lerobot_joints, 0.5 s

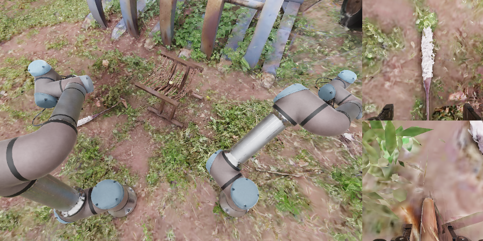R joints 33 -39 63 -112 -93 4, 525 -868 20, -6 1 -100, 86 50 -5, 45. L joints 106 -84 107 -119 -93 77, 482 549 215, 13 -2 -99, 86 50 11, 88. Camera -145 -40 1075, 51 2 -86, 0 -100 -2
{"right_j1.pos": 33.2, "right_j2.pos": -39.3, "right_j3.pos": 63.5, "right_j4.pos": -111.5, "right_j5.pos": -92.5, "right_j6.pos": 4.0, "right_grip.pos": 51, "left_j1.pos": 106.2, "left_j2.pos": -84.3, "left_j3.pos": 106.6, "left_j4.pos": -119.4, "left_j5.pos": -92.9, "left_j6.pos": 76.5, "left_grip.pos": 100}

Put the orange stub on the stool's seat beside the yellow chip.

{"right_j1.pos": 33.2, "right_j2.pos": -39.1, "right_j3.pos": 63.8, "right_j4.pos": -112.1, "right_j5.pos": -92.5, "right_j6.pos": 4.0, "right_grip.pos": 51, "left_j1.pos": 106.2, "left_j2.pos": -84.3, "left_j3.pos": 106.6, "left_j4.pos": -119.4, "left_j5.pos": -92.9, "left_j6.pos": 76.5, "left_grip.pos": 100}
